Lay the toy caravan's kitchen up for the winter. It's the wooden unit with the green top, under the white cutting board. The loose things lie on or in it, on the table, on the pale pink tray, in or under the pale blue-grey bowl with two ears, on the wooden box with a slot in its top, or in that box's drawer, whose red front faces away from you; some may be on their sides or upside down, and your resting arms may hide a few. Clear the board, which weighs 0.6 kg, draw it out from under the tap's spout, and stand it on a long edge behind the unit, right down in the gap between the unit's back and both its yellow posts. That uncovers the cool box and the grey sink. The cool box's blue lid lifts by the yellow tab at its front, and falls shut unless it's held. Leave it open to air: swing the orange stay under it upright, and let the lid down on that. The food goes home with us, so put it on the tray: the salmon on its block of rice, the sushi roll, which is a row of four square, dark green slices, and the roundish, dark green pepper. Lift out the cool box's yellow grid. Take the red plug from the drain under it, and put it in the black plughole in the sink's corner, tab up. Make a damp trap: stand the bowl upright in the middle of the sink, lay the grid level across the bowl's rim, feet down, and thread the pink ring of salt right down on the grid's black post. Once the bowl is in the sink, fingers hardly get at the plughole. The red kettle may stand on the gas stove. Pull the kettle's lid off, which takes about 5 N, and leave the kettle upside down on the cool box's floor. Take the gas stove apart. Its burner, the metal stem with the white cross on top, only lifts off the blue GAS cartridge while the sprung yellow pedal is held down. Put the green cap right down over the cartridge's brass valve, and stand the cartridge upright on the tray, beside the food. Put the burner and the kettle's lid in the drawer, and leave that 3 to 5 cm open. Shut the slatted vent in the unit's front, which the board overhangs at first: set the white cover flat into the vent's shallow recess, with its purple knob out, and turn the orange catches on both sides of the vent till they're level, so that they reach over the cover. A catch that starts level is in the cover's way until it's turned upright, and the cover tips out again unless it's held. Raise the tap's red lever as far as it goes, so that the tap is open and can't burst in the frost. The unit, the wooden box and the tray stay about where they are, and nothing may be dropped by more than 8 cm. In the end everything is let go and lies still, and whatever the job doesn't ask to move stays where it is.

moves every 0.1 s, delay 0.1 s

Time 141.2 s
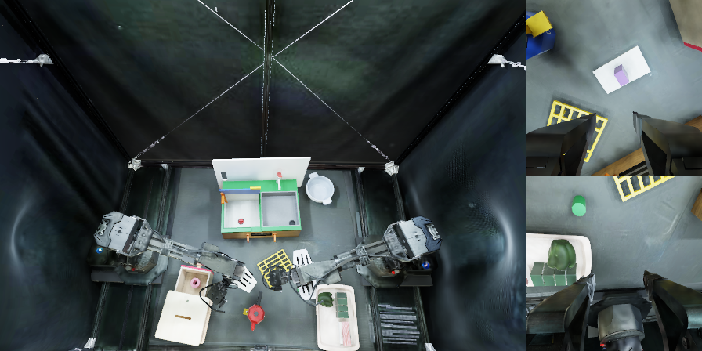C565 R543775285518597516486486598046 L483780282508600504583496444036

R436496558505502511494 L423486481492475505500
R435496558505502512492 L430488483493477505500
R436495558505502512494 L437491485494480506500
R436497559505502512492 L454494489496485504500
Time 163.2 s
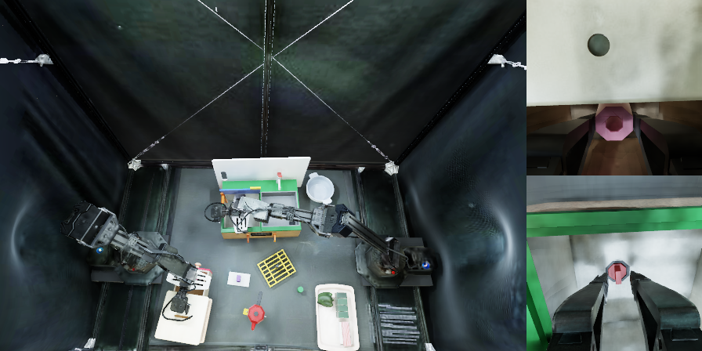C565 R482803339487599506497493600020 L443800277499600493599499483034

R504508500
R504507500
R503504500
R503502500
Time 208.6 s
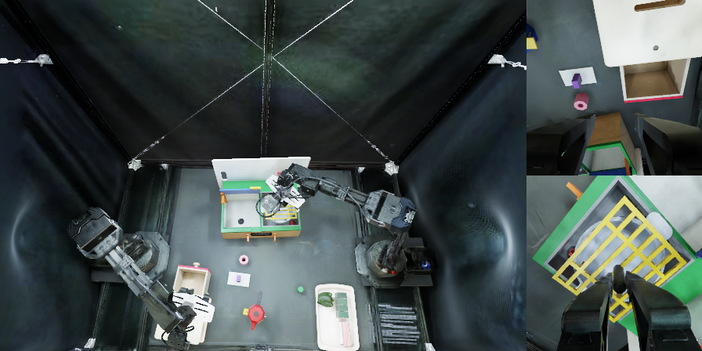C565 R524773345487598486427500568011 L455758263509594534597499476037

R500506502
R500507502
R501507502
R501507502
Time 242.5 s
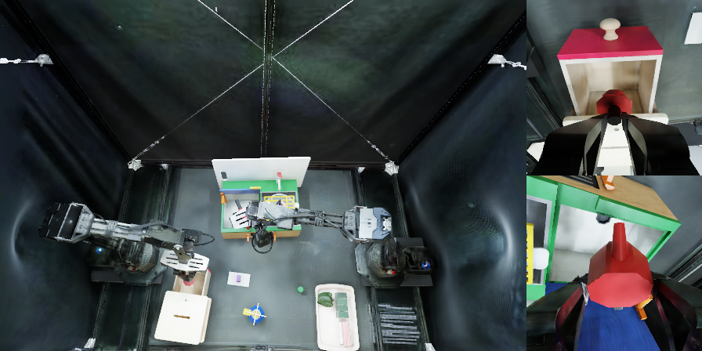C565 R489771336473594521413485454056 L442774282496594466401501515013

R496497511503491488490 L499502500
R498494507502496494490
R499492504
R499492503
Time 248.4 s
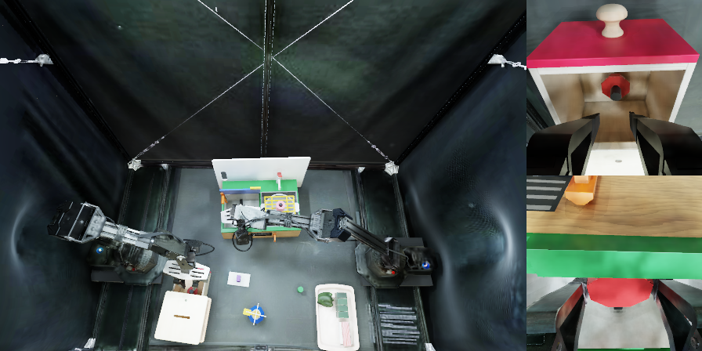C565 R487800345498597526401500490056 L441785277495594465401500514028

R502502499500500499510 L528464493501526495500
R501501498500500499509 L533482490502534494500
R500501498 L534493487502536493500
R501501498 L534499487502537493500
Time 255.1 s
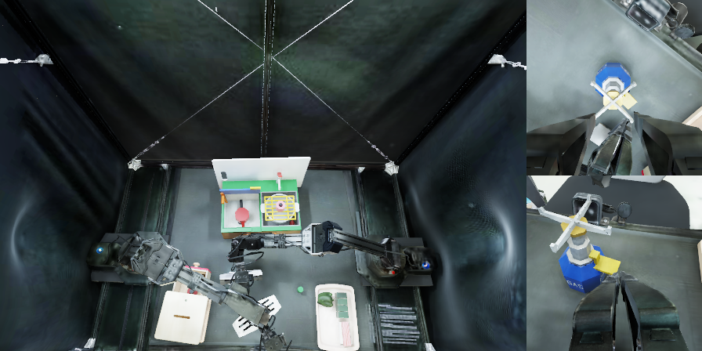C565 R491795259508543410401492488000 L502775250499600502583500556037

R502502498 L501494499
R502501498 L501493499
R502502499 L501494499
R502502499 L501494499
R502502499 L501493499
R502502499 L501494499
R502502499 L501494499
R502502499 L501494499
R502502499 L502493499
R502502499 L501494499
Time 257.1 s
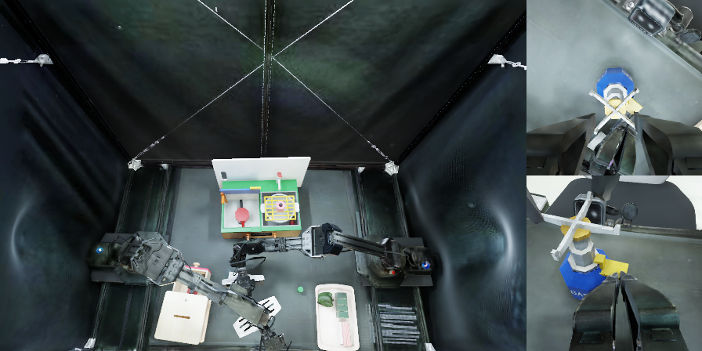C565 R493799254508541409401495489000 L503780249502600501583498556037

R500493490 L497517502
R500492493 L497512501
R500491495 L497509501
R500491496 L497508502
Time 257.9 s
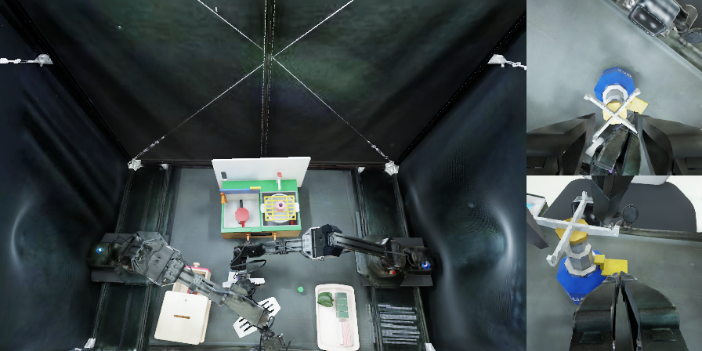C565 R493799252508541409401495489000 L503783249502600501583498556037

R500491496 L498505501
R500491496 L498505501
R500493497 L498504502
R499496499 L498504502
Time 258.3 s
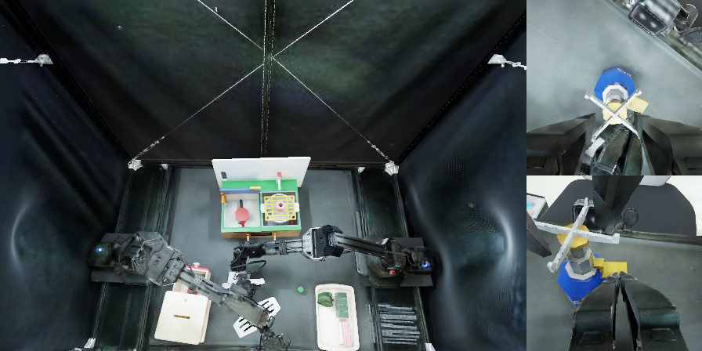C565 R493798251508541409401494488000 L503783249501600501583499556037

R499497501 L499504501
L499504501
R499499501 L499504501
R499499501 L499504501
R499499501 L498504502
R499499501 L499503501
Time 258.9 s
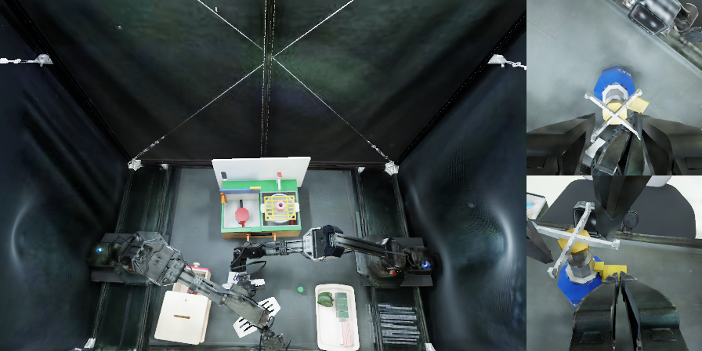C565 R493797251508541409401494488000 L502784249501600501583499556037

L499502500
R499499502 L499502500
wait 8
L501500497500499500500
L502500494500498500500
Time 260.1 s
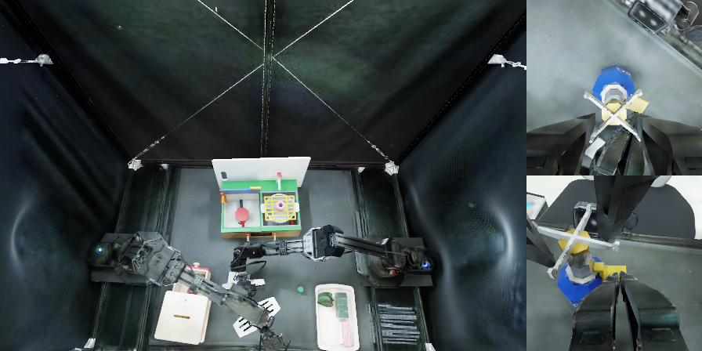C565 R493797251508541409401493488000 L502785249500600501583499556037

L502499494
L502497495
L503496497499500499463
L503496497499500499463
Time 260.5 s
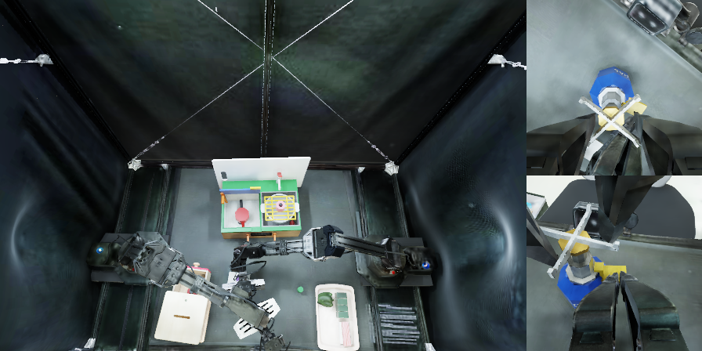C565 R493797251508541409401493488000 L502786249499600502582499557023

L503496498499500499477
L503496498499500499478
L503496498499500499478
L502496497
L502496498
L503496498
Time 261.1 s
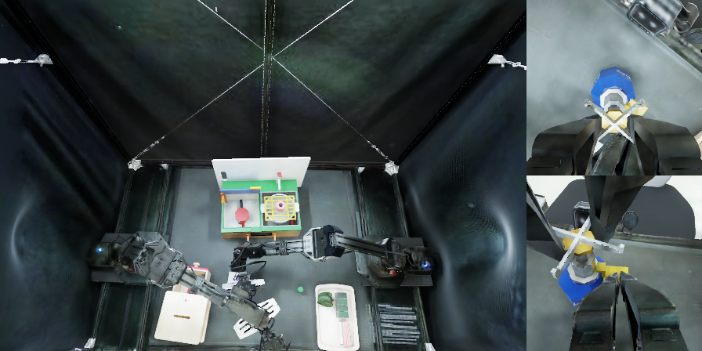C565 R493797251508541409401493488000 L502786248499600502582500557023

L503496499
R500500496 L502497499
R500500491 L502497500
R501500488 L501497499
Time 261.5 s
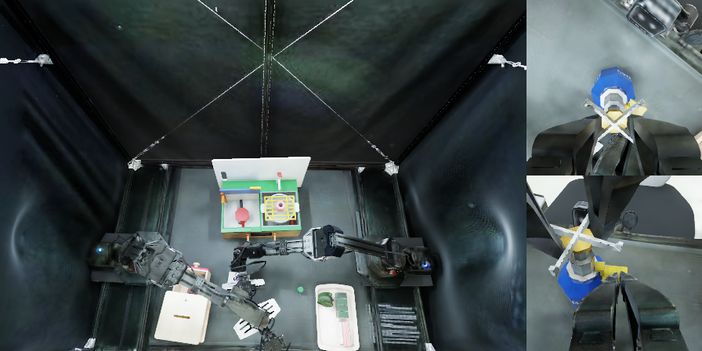C565 R493797251508542409401493488000 L502785248499600501582500557023

R502500485 L501497499
R503500486 L502497499
R504500487 L502497500
R504500489 L502497500
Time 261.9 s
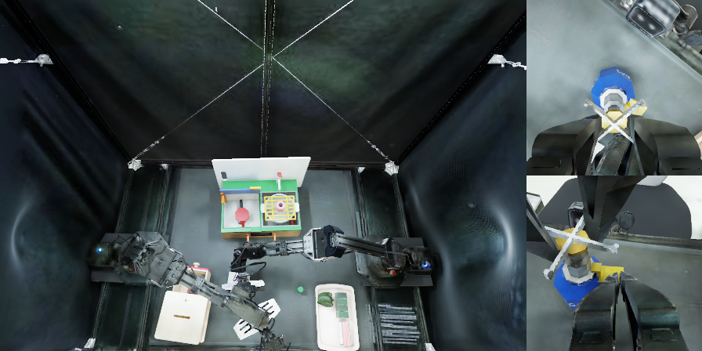C565 R492797250506542409401492489000 L502785248499600501582500557023

R503500490 L502497499
R502500493 L501497500
R502500495 L501497500
R502500495 L501497500
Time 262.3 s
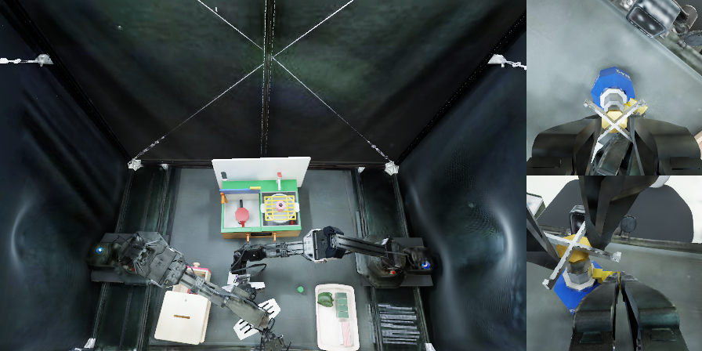C565 R493797248507542409401492489000 L502785248499600501582500557023

R501500495 L501497500
R502500495 L501497500
R502500495 L501498500
R502500495
R501500495 L501498500
R502500495 L501498499
R501500495 L500498499
R502500495
R501503495 L501498500
R500506496 L501498500
R500510496
R499513496 L501498500
R499514497 L501498499
R499515497
R500514497
R501513498 L501498499
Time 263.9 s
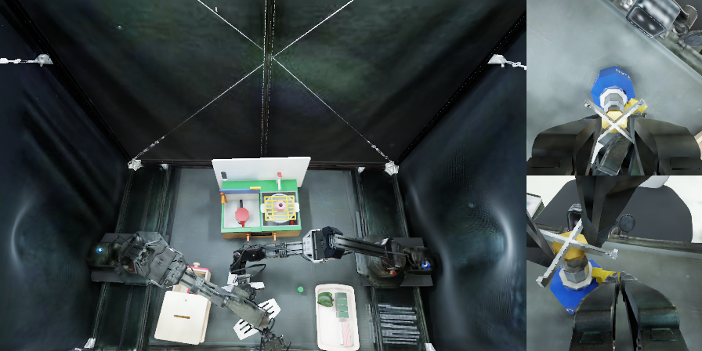C565 R492798248507541409401492489000 L502785248499600501582500557023

R501513498 L501498500
R501513498 L501498500
R502513498 L501498500
R502513498 L501498500
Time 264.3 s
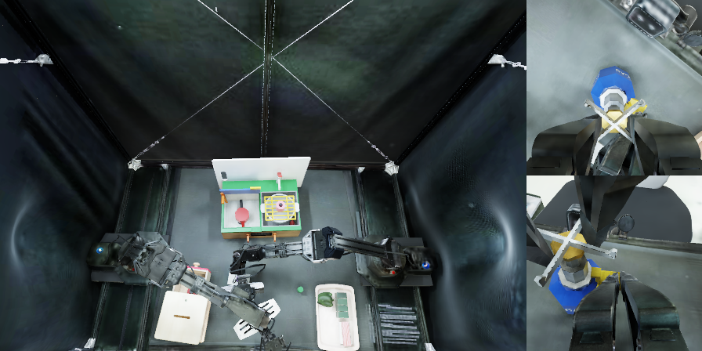C565 R492798248507541409401491489000 L502785248499600501582500557023

R502513498
R502513498 L501498500
R502513498 L501498500
R502513498 L501498500
R502513498 L501498500
R502513498 L501498500
R502513498 L501498500
R502510498
R501505498
R501503498
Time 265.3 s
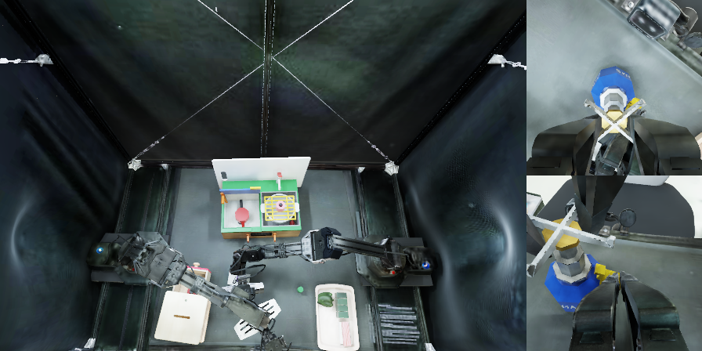C565 R492800248507541409401493489000 L503785248500600501582499557023

R501503498
R501503498
R501504498
R502503498
R502503498
R502503498
R502503498
R502503498
R501503498
R501503498
R502503498
R502503499
R502502498
R502502498 L500498501
R502502498 L500495501
R502502498 L500492499
R502502498 L501489499
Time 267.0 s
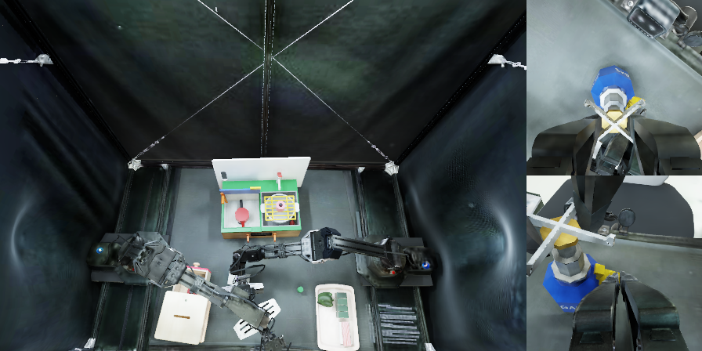C565 R492800248507541409401492489000 L502784248500600501582499557023

R502502498 L501484499
R502503499 L502481498
R502504499 L504478497
R502505499 L504476497
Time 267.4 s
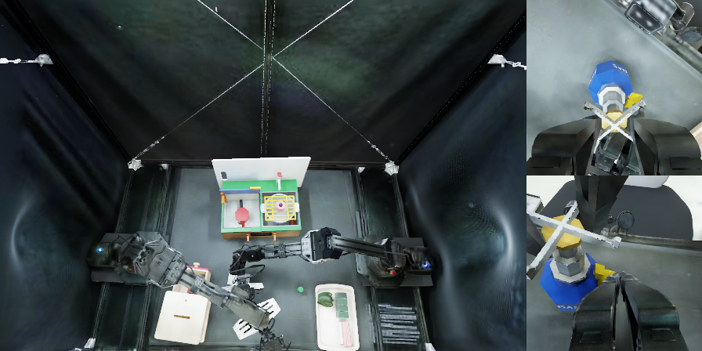C565 R491799248507540409401492489000 L502783249498600502582500557024

R503506499 L504474497
R504507500 L503474497
R504504499 L501478497
R503501498 L500484496
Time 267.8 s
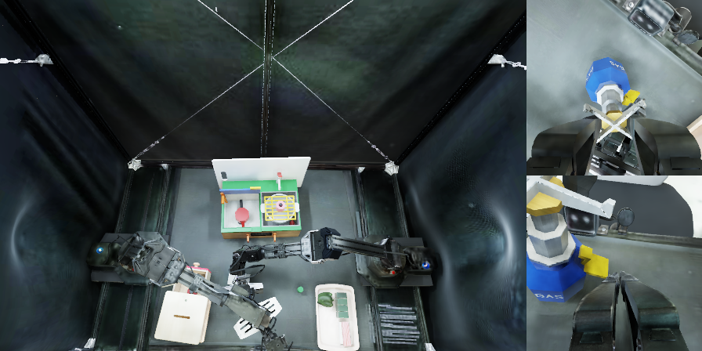C565 R492801248507542409401492489000 L503776249499600502582499558024

R502499498 L500489496
R501497499 L502493496
R500496499 L502496496
R499495500 L502496496
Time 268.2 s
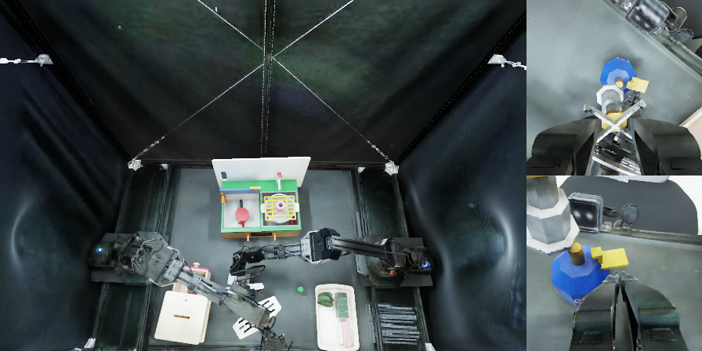C565 R492802248508542410401493488000 L502774249499600502582500558024

R499495500 L502496496
R499495500 L502496496
R499495500 L502497496
R499495500 L502497496
R499496500 L502498496
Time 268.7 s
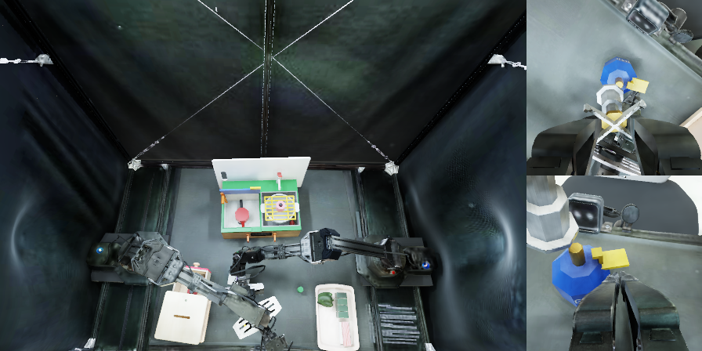C565 R492802248509542410401493487000 L502774249500600501582500558024

R499496500 L501499497
R499496500
R499496500
R499496500
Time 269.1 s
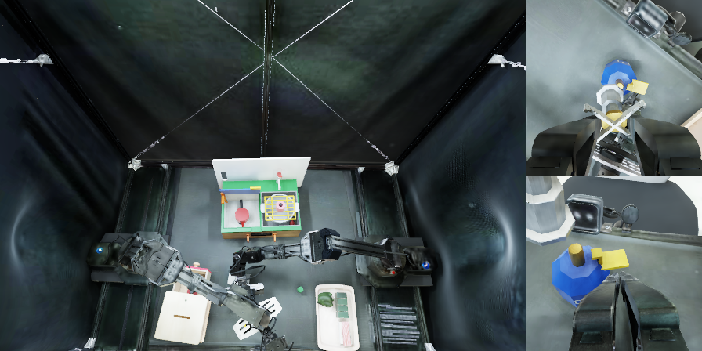C565 R492802248508542410401493488000 L503773248500600501582499557024

R500497500
R500497500
R500497501
R499497501 L499502499
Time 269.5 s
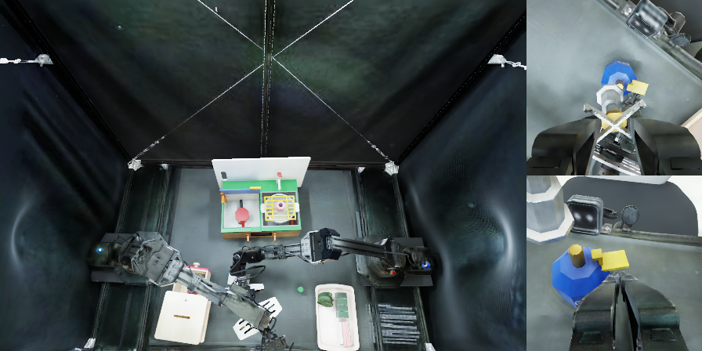C565 R493802247508541409401494488000 L503773248501600501582499557024

R499497501 L500502500
R499497501
R499497501
R499497501 L500502501
R499496501 L499502501
R499497501
R499494509 L494494498501501501490
R499490518 L488486496501503501490
R508484528507507499517 L473472496502509500490
R515478537513514497517 L461460496502514499490
R522472537520521496536 L445470513504521500490
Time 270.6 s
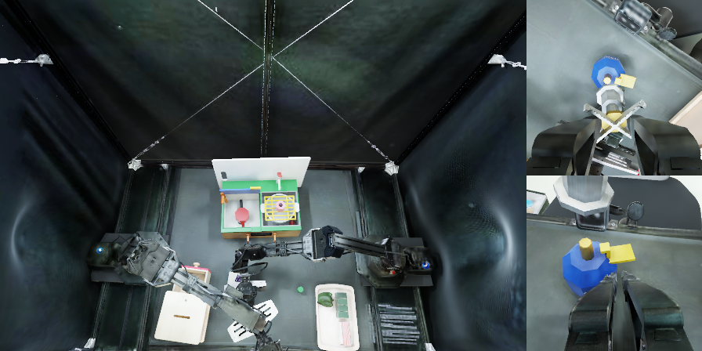C565 R495800252507545411400496491009 L497767246500600502585499552024

R529473534525525494525 L435487530506526502490
R526479520527527494527 L433501543507528502490
R522484506527526494516 L434508549507528502490
R517490493523521495517 L435512550507527502490
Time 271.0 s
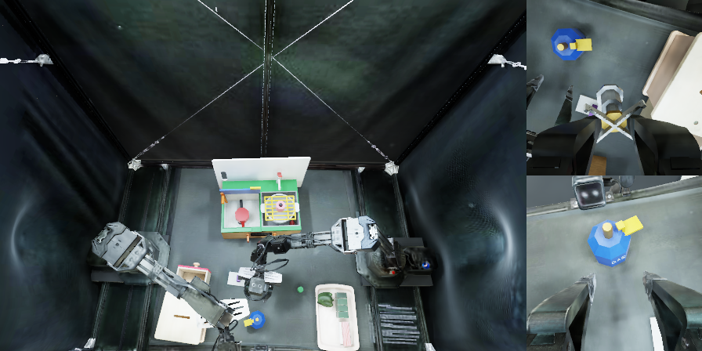C565 R503792262486569429403503522050 L475761255501600508598497521024

R514493489520517496509 L435515548508527502490
R505499490514511498507 L441520543506520502490
R498502489509506500500 L447524538505514502490
R494505490505503501500 L458531531504507503490
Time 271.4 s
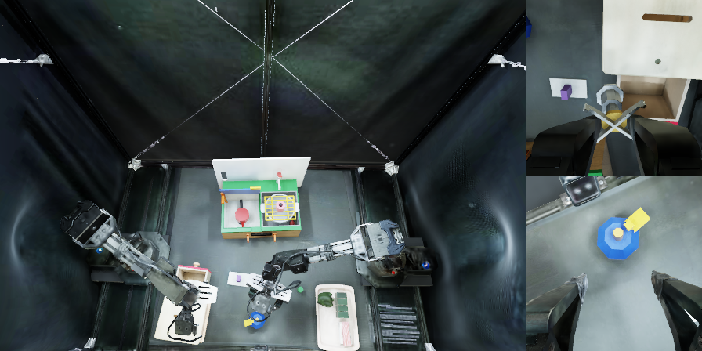C565 R508790257479583449409502541064 L453764269505599513600496492024

R492505490502502501500 L466535525503503503490
R492503494 L479540517503501503490
R494503498 L488540511502500503490
R494501500 L494537507502500503490
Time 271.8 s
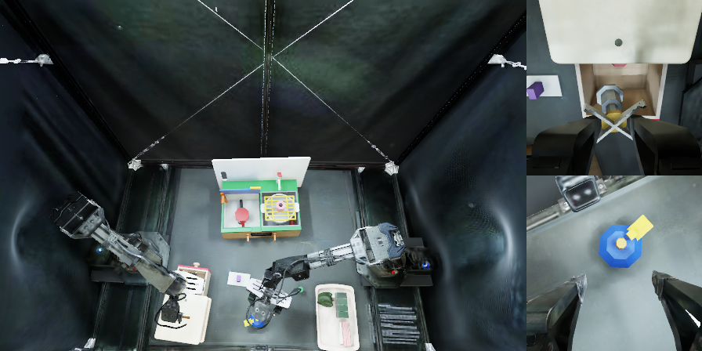C565 R507791254478584451410501543064 L443775276506599514599496487024

R495501500 L495534506503499503490
R495502500 L496525505503499503490
R496502500 L495517505503499503490
R495502501 L495512505503499504490
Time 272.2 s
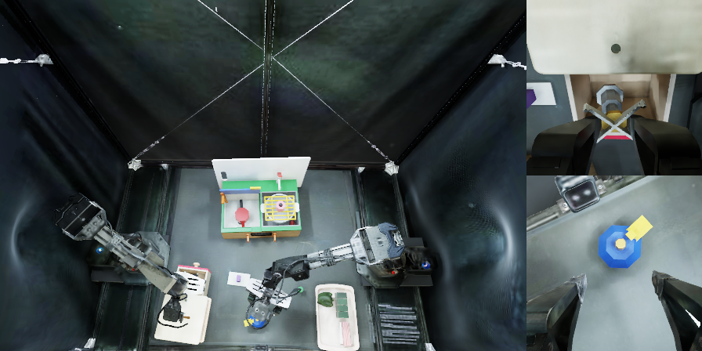C565 R507791254478584451410501543064 L443780276506599514599495487024

R496502500 L495510505503500504490
R496502500 L495510505503499504490
R496502500 L495510505503500504490
R496502500 L495510505503500503490
R496502500 L495510505503500503490
R496501500 L495510505502500504490
R497501499 L495509505502499504490
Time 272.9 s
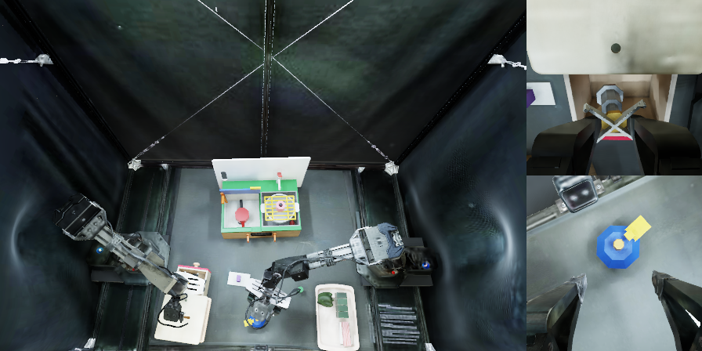C565 R506791254478584451410501543064 L443781276506599514599496487024

L495509505503499503490
L495509505503499503490
L495509505503499504490
L495509505502500504490
R499508496501503500500 L495517505502500503490
R498516490500507500500 L494524506503500503490
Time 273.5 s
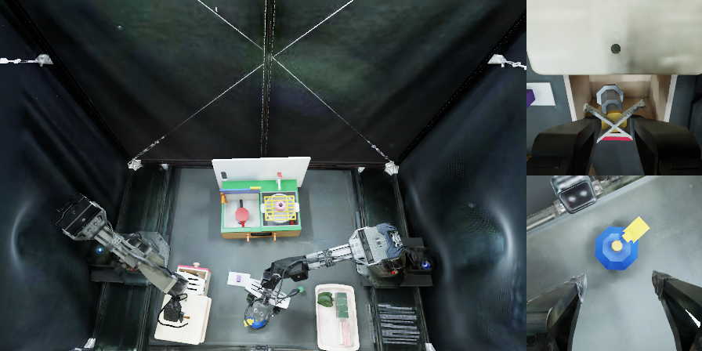C565 R506791254477584452410500544064 L443781276506599514599495487024

R497524486500505500500 L494528507503499504490
R497529485 L494529507503499504490
R497529486 L495527507503499503490
R496525488 L494526508503499503490
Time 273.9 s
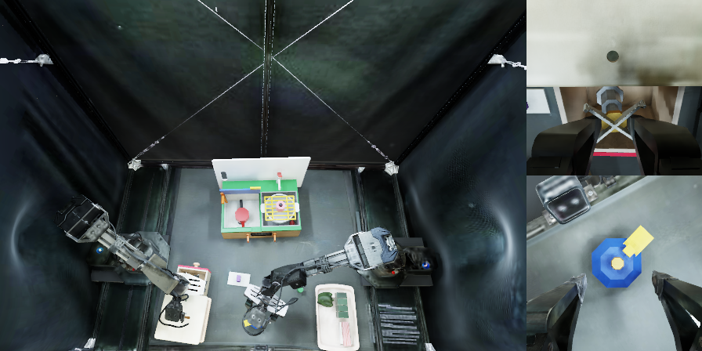C565 R504799249474584453412500548064 L442787276506599514599496486024

R494517490 L495519507503499503490
R495514492 L494514507503499504490
R496507495 L493511507503498504490
R499503497 L493510507502498504490
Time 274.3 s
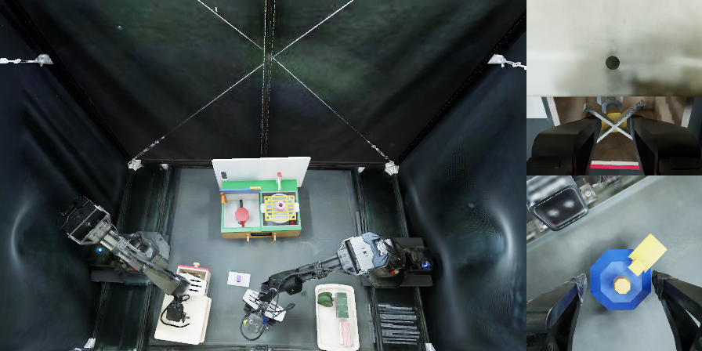C565 R502806245475585453413501549064 L443790276507599514599495486024

L494510507502499504490
L494510507503499504490
L494510507503499504490
L493510507503499504490
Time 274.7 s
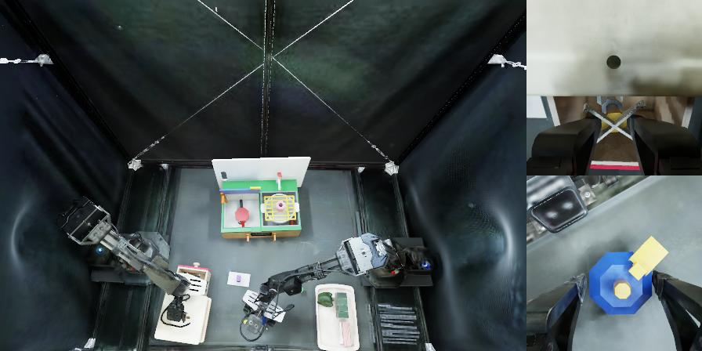C565 R502806245474585453413501549064 L443790277507599514599495487024

L494509507503499504490
L494509507503499503490
L494509506502499503490
L494509506502499504490
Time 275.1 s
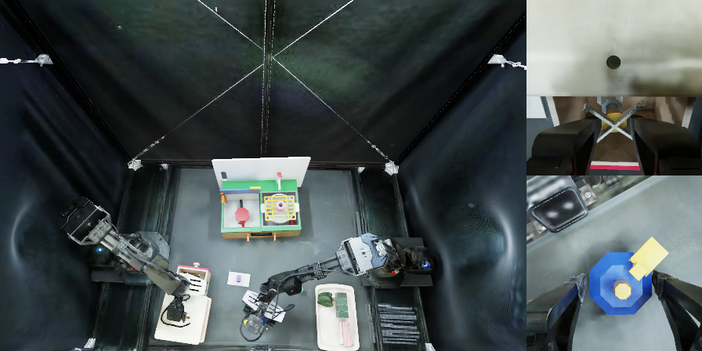C565 R502806245474585453412500548064 L443790277506599514599495487024

L493509507503499504490
L494509507503499504490
L494509507503499503490
L494509507503499504490
L494509506502499504490
L494509506502499504490
R500500501500501500460 L492510509503499503490
R500500501500501500460 L490512512503499503490
R500500500500500500460 L490515511503499504490
R501500500500500500460 L492517509502499503490
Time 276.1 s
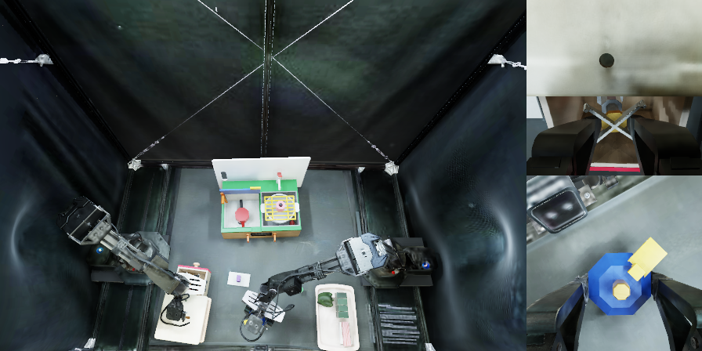C565 R502806245474584453413500548056 L442792277506599514599496487024

R501500500500500500460 L493518508502499503490
L493519508503499504490
L492516508503499504490
L492513508503499504490
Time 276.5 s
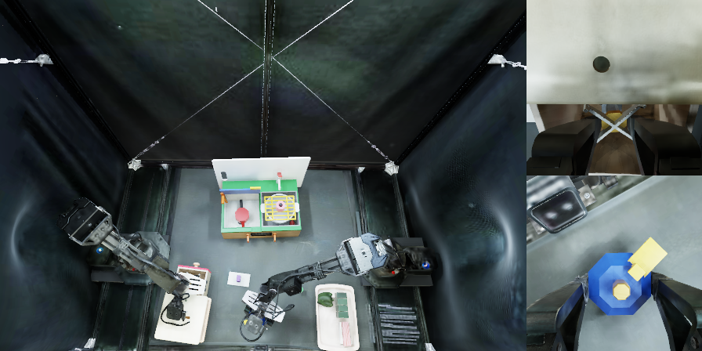C565 R502806245474584453413500548056 L442794278507599514599495486024

L493510508503498504490
L493510508503499504490
L493510508503499504490
L493510508503499504490
L493510508503498504490
L493509508503499504490
L493509508503499504490
L493509507502499504490
L493509508503499504490
L494509508503499503490
L493509507503499503490
L493509507502499504490
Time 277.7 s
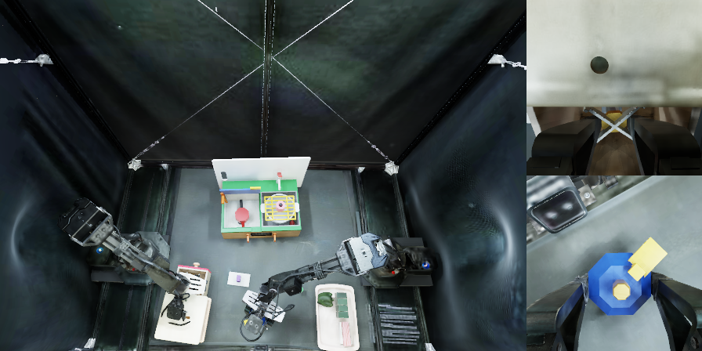C565 R502806245474584453413500549056 L442795278506599514599496486024

L493509507502499504490
L493509507503499503490
L493509507503499504490
L493509507503499504490
R500491500 L493509506502499504514
R500482500 L493509506502499504513
R507471498500493500490 L493509507503500503511
R514465497499486501490 L493509507503499503500
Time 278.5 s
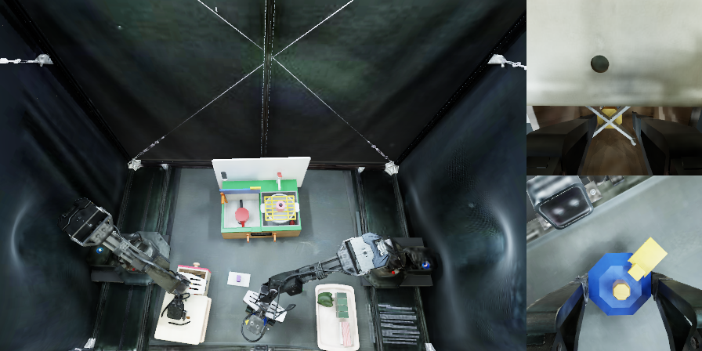C565 R505804245478586453411502545056 L442795278506599514599496487035

R524471495499476502490 L493509507503499504500
R532480494498469502490 L492509507503499504500
R537489495498466501490 L493509507502500504500
R540492496498465500490 L493509506502500504500
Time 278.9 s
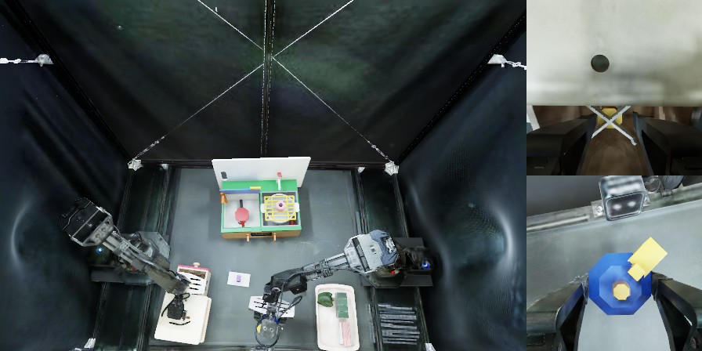C565 R515798243493585448401500514056 L442795278506599514599495487036

R541493496498465500490 L496504505503499503500
R542493495499464500490 L498499504503499504500
R543493494499464500490 L499494503502499503500
R543494494499463500490 L501490501502499503500
